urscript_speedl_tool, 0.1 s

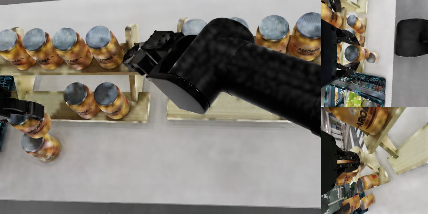R -200 701 404, -56 69 46, -63 0 -78, 0. L -436 686 271, 0 99 16, -100 0 -1, 65. Camera 853, -18 92 36, 98 19 0

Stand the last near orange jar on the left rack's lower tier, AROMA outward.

speedl(in_tool([-0.006, -0.005, -0.002, 0.00, 0.00, 0.00]), a=5) # right
rq_move(255) # right
speedl(in_tool([-0.065, -0.016, 0.028, 0.16, -0.01, 0.69]), a=5) # left
rq_move(118) # left
